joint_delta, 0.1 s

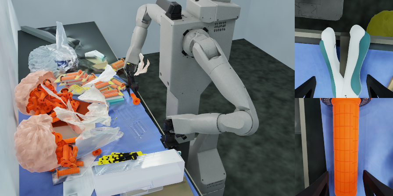R joints -35 -86 97 107 -12 -2 25, 225 -405 25, 1 37 -93, 100 -3 0, 47. L joints -14 67 -43 -123 -71 -27 60, 205 274 44, -1 -1 -100, -9 100 -1, 71. Torso joints -170. Base. Head 0 66. Camera 760 1454 1316, -27 -78 -56, -94 33 0

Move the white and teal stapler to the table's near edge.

R500500500500500500499501 L509524520466547497530501
